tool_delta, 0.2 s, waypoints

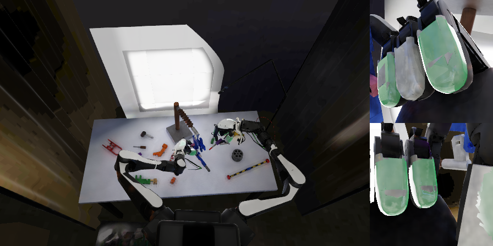R 194 1070 598, -68 41 -60, 63 -7 -77, 18, tips 45 98 72, 49 54 77, 24 79 11, 36 79 -5, 51 78 -21. L 67 1175 607, 87 33 37, -46 26 85, 16, tips 21 -95 66, 22 -52 69, 16 -78 7, 32 -76 -5, 50 -74 -17. Camera 1306, 0 83 56, 100 0 0

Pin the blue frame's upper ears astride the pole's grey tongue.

R500500500500500500482t500500500i500500500 L503504498499500500484t500500500
